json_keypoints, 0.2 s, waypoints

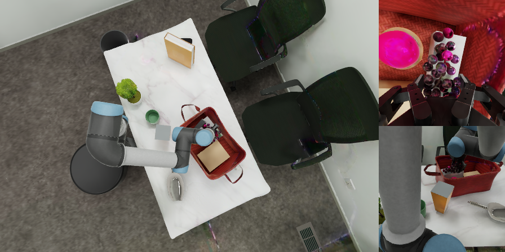R 544 -136 116, 25 7 -97, 89 37 26, 63. Camera 383 -184 1508, 5 10 -99, 90 -43 0
{"arm": {"points": [513.8, -144.3, 231.4, 506.9, -151.0, 104.8, 580.8, -120.3, 126.2]}}

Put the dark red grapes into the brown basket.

{"arm": {"points": [514.7, -142.8, 231.6, 525.7, -141.9, 110.2, 564.0, -126.0, 121.3]}}
